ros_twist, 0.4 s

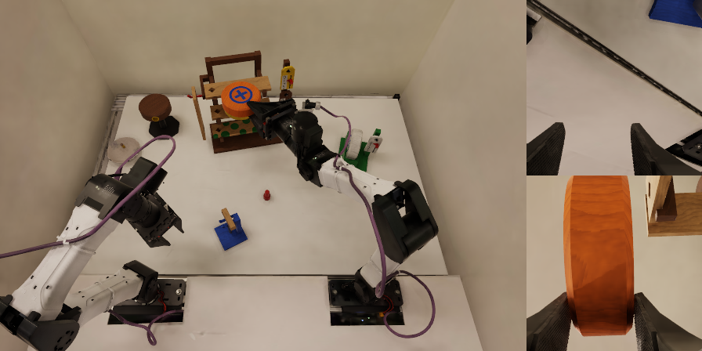R 423 12 315, 84 55 -2, -3 1 -100, 34. L 105 211 209, 15 -11 -98, 68 -71 18, 40. Camera -166 -8 964, 50 -1 -86, 0 -100 1

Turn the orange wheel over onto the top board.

right_twist: {linear: {x: 0.115, y: 0.024, z: -0.007}, angular: {x: 0.01, y: -0.03, z: -0.07}}
right_gripper: {position: 0.000}
left_twist: {linear: {x: 0.000, y: 0.000, z: 0.000}, angular: {x: 0.00, y: 0.00, z: 0.00}}
left_gripper: {position: 0.040}
